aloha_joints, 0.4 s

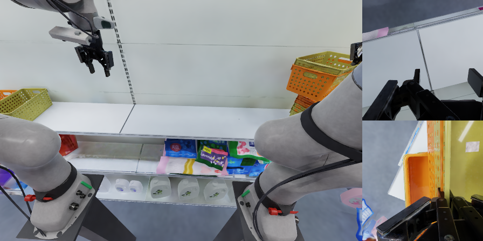R joints -20 -11 -25 -114 3 104 14, 370 -717 373, 9 11 -99, 85 52 13, 6. L joints -13 -33 -2 -140 4 105 -3, 360 300 339, -1 9 -100, 21 97 9, 70. Camera -227 -74 622, 74 4 -68, 5 -100 0
[-0.227, -0.571, -0.028, -2.437, 0.068, 1.838, -0.055, 0.80, -0.343, -0.190, -0.428, -1.994, 0.057, 1.818, 0.240, 0.06]

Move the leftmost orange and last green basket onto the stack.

[-0.227, -0.571, -0.028, -2.437, 0.068, 1.838, -0.055, 0.80, -0.357, -0.167, -0.453, -1.938, 0.069, 1.805, 0.225, 0.00]
